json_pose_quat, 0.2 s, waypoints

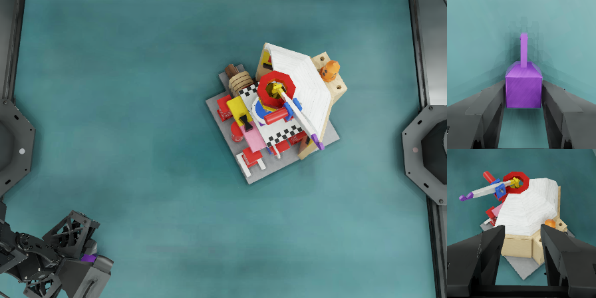R 38 -280 410, 16 84 -52, 98 -21 -4, 30. L -207 248 22, -11 -22 -97, -89 45 -1, 25. Camera -158 14 784, 21 -3 -98, 0 -100 3
{"right": {"position": [0.038, -0.280, 0.410], "rotation": [0.322, -0.684, -0.540, -0.370], "gripper": 0.030}, "left": {"position": [-0.207, 0.248, 0.022], "rotation": [0.104, 0.519, -0.846, 0.068], "gripper": 0.025}}

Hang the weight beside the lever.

{"right": {"position": [0.040, -0.274, 0.406], "rotation": [0.319, -0.685, -0.543, -0.367]}, "left": {"position": [-0.221, 0.238, 0.053], "rotation": [0.136, 0.520, -0.841, 0.065], "gripper": 0.000}}
